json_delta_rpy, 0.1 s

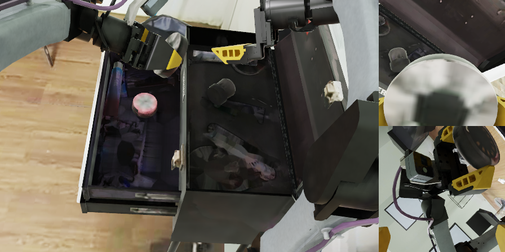R 339 -144 321, 31 84 -46, -69 -14 -71, 89. L 379 -81 196, -5 -93 -37, -81 -18 56, 80. Camera -121 -3 700, 55 -17 -82, -9 -99 14

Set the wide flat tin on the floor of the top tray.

{"right": {"position": {"x": 3.2, "y": 2.9, "z": -2.4}, "rotation": {"roll": 0.4, "pitch": 0.2, "yaw": -0.4}}, "left": {"position": {"x": 1.2, "y": -2.0, "z": 2.6}, "rotation": {"roll": -1.6, "pitch": 1.3, "yaw": 1.1}, "grip": 0.74}}
